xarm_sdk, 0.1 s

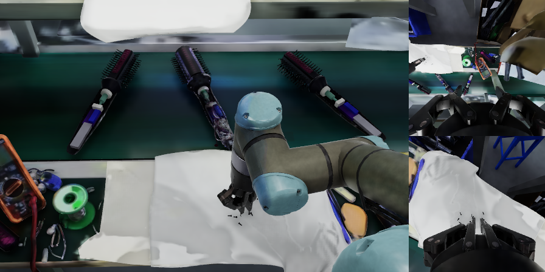R 457 -87 44, -1 1 -100, -48 88 1, 14. L 370 372 409, 48 2 -88, -1 100 1, 88. Camera -11 23 880, 62 -3 -78, -3 -100 1
right.set_servo_cartesian([456.7, -87.3, 44.3, 179.4, -0.3, -151.2])
right.set_gripper_position(137)
left.set_servo_cartesian([370.2, 371.9, 409.0, 179.2, 28.4, -179.8])
left.set_gripper_position(849)

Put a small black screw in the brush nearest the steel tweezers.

right.set_servo_cartesian([429.4, -81.1, 28.4, 179.4, -0.3, -140.9])
right.set_gripper_position(136)
